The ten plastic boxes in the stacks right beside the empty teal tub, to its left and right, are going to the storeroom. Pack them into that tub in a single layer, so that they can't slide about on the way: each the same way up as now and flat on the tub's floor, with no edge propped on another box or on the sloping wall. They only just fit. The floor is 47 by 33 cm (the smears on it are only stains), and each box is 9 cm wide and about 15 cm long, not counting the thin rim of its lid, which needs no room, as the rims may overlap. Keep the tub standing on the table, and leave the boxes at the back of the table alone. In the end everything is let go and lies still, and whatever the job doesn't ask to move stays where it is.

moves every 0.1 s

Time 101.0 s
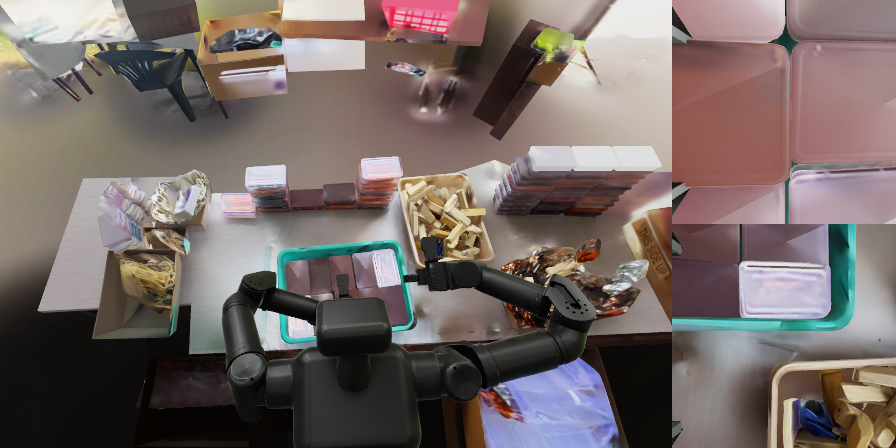C563 R579800349497596528599500512106e641708289 L515849331507597522599490511090e436753315

L499503498500501496490
L502503498500501495490
L498502498500501497490
L496501498
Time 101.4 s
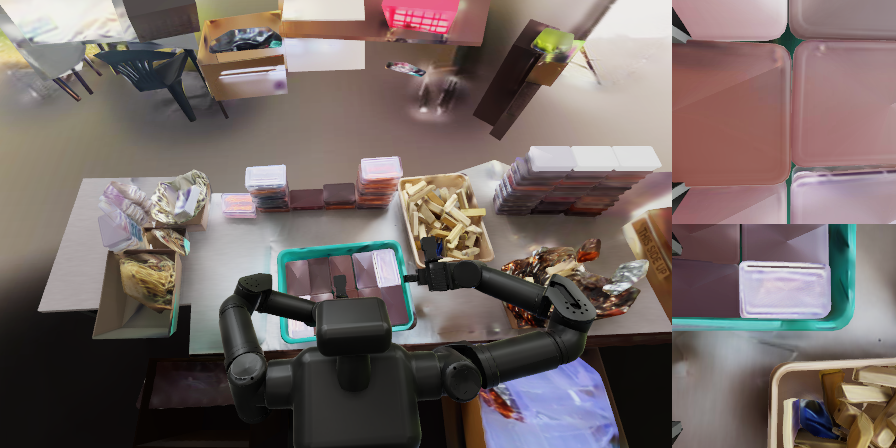C563 R579800349497596528599500512106e641708289 L514850331512597522598485510090e434754313

L496500499
L497500500
L497502500499499504490
L497503499499498507490
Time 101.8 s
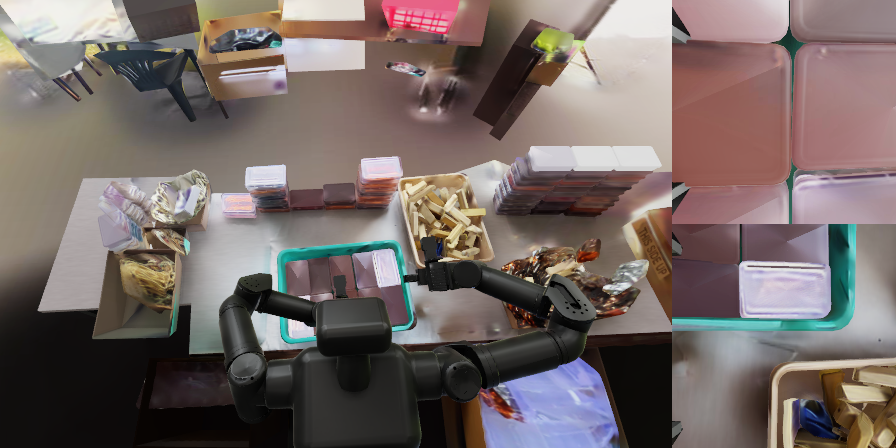C563 R579800349497596528599500512106e641708289 L514850330510597522599488510090e434754313

L497504500499498508490
L497505499499499507490
L497505499499499507490
L497504499499499506490
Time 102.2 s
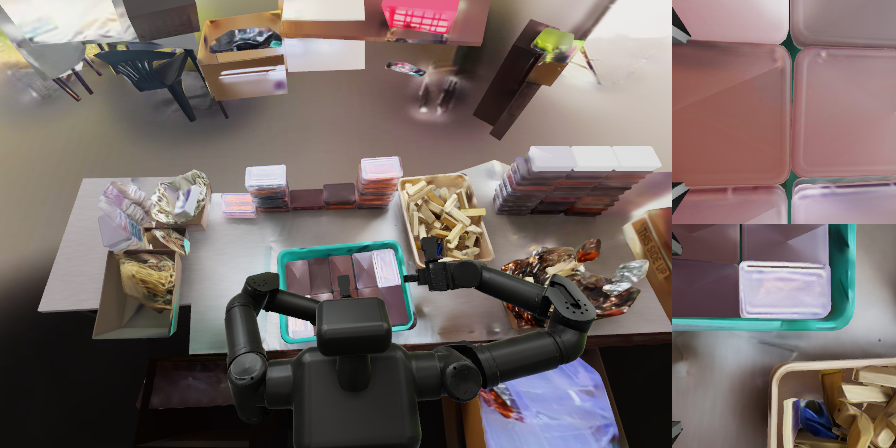C563 R579800349497596528599500512106e641708289 L513851331500598521599497512090e439755314

L498503499499499504490e503506496
L499502499e499506495
L499501499
hold
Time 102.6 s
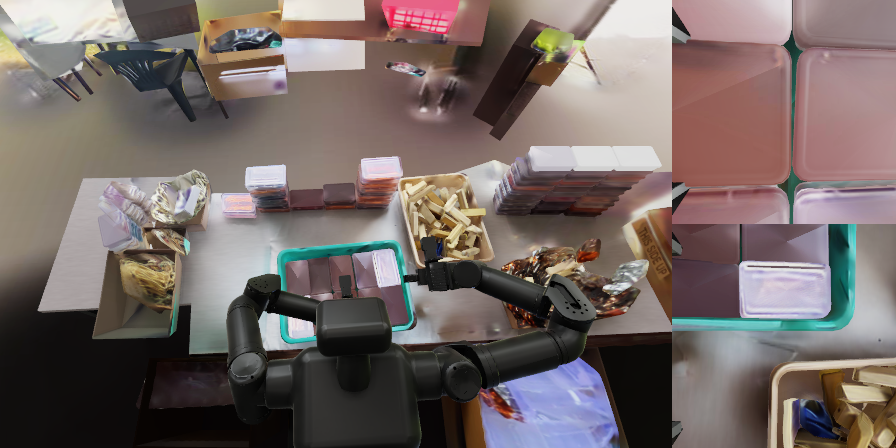C563 R579800349497596528599500512106e641708289 L513852330497598520599500513090e440756313

hold
hold
L499500500500500500514
L500500500
hold
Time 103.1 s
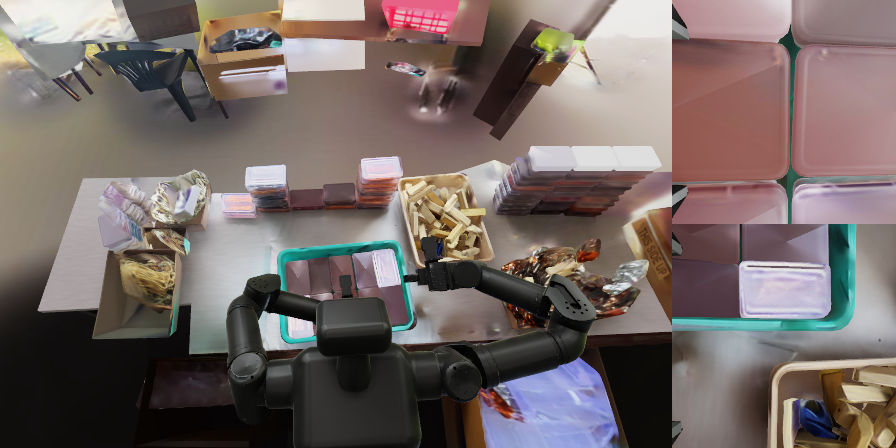C563 R579800349497596528599500512106e641708289 L514851331498598520599499513097e440756313

L498502499499500501494
L498499499499500501494
L498496499500500500495
L499489500
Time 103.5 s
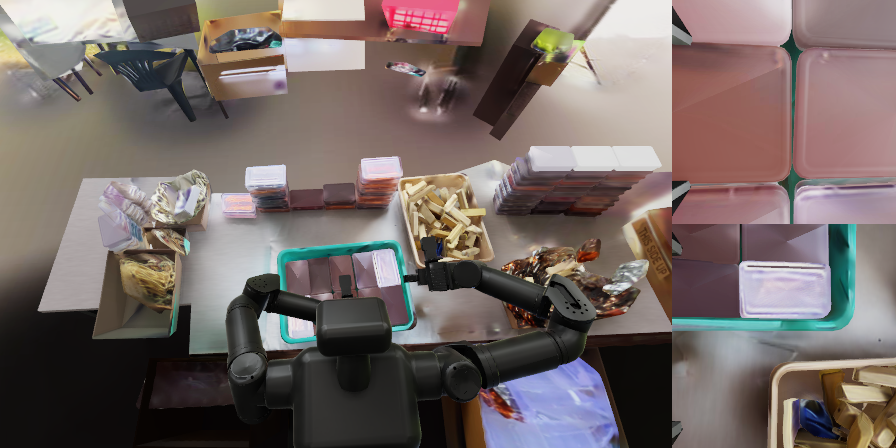C563 R579800349497596528599500512106e641708289 L513850330498598520599500513091e439755314

L499484501
L491471502500500500515
L483460503501500499516
L471458506503500497512
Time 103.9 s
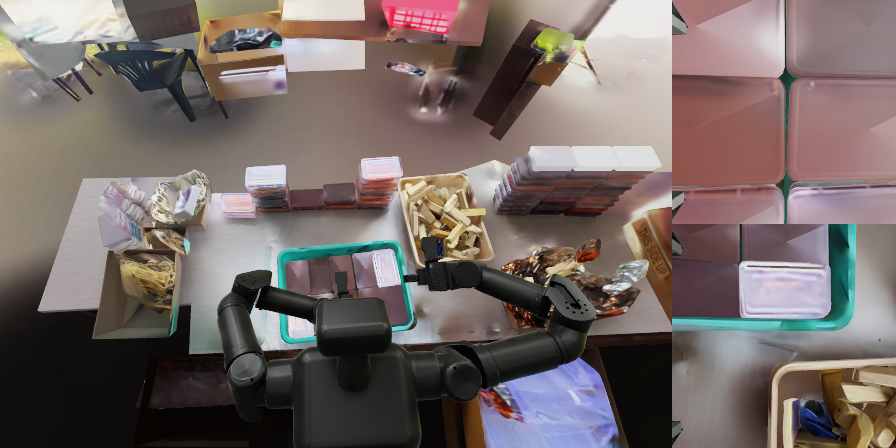C563 R579800349497596528599500512106e641708289 L508838330498598520599499512104e430750314

L460462507503500496500
L452466507503500496500
L452466507504501496500
L451466507505501496500
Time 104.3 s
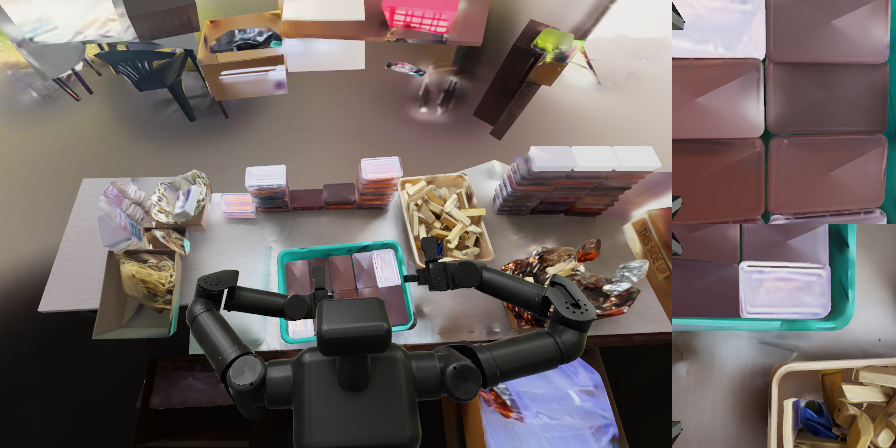C563 R579800349497596528599500512106e641708289 L490825332504597524599493511106e410738308

L451466507505501495500
L451466507504501496500e452461462
L451466507504500496500e457462456
L456468508504500497500
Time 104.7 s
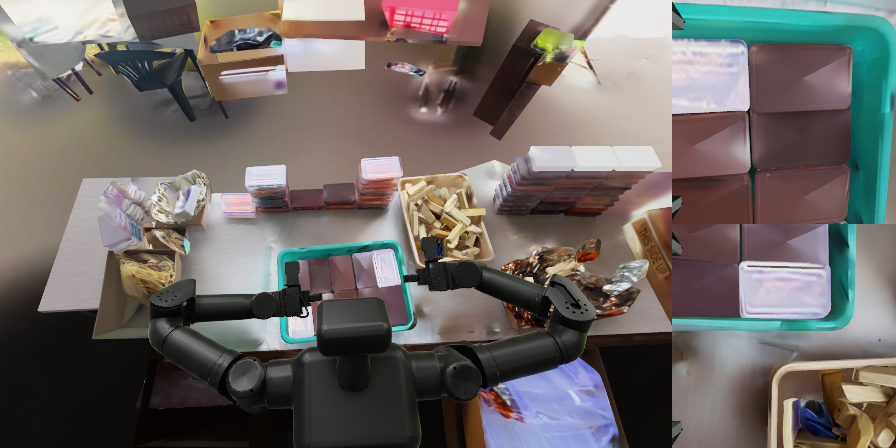C563 R579800349497596528599500512106e641708289 L471813333510595529599487508106e392724293

L458471507503499498500
L477482505
L492492505
L502497501
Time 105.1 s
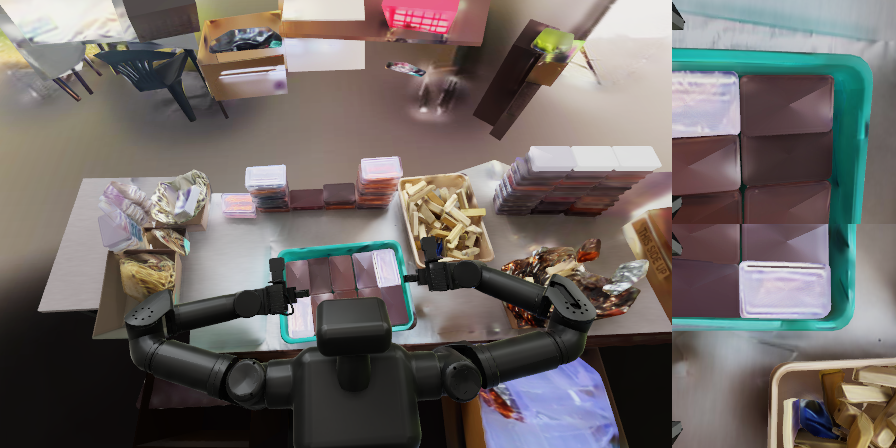C563 R579800349497596528599500512106e641708289 L462807334510595531599486509106e386719283

L502498500
L503499500
L503499500
L502499500
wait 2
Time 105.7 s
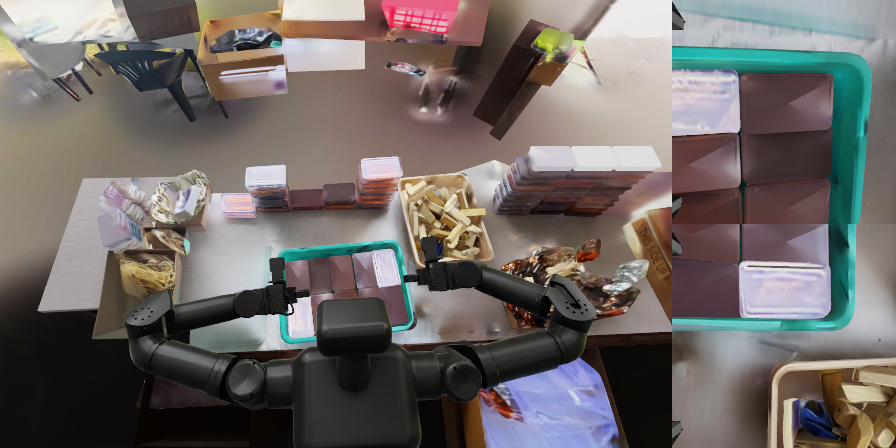C563 R579800349497596528599500512106e641708289 L463807334511594531599486509106e386719283

hold
hold
hold
hold
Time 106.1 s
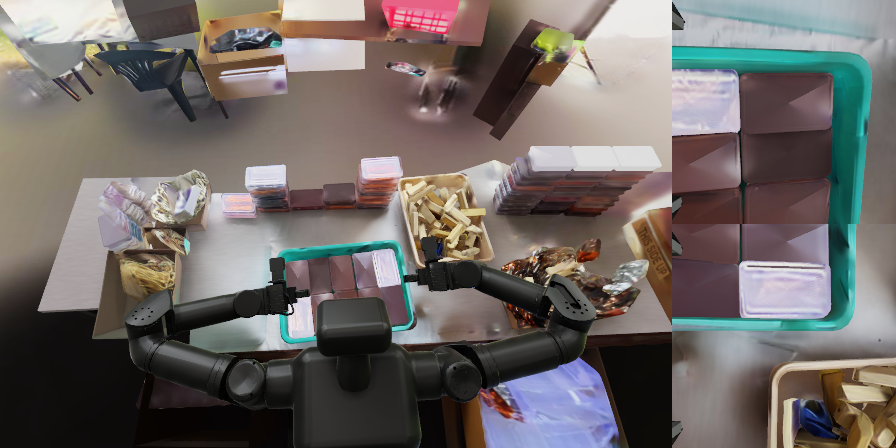C563 R579800349497596528599500512106e641708289 L463806334511594531599486509106e386719283

hold
hold
hold
hold
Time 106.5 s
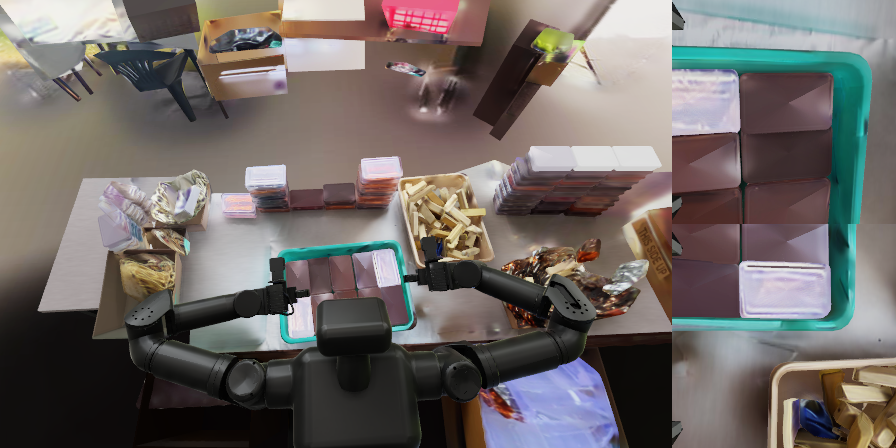C563 R579800349497596528599500512106e641708289 L463806334511594531599486509106e386719283

hold
hold
hold
